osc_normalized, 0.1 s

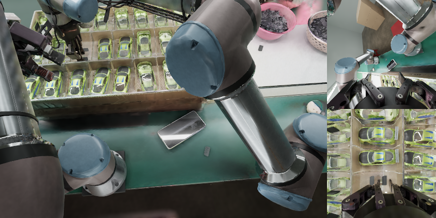R 410 374 129, 0 0 -100, -100 2 0, 31. L 143 320 378, -23 -75 -62, 18 59 -79, 87. Camera -196 112 788, 47 -3 -88, -9 -100 -1

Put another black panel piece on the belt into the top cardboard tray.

[0.007, -0.041, 0.124, -0.004, 0.004, -0.023, 0.30, 0.000, 0.000, 0.000, 0.000, 0.000, 0.000, -0.99]
